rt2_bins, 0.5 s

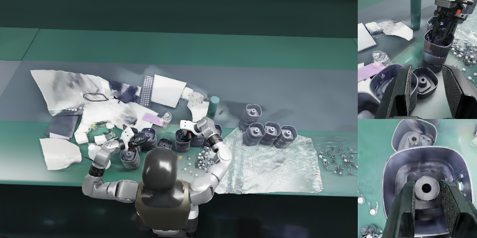R 333 -69 122, -2 64 -77, 100 -1 -3, 24. L 269 115 224, 53 -77 -34, -82 -57 3, 30. Camera -197 -50 1141, 53 0 -85, 3 -100 2

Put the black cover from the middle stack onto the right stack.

0 128 128 127 128 128 128 218 128 128 128 128 128 128 164
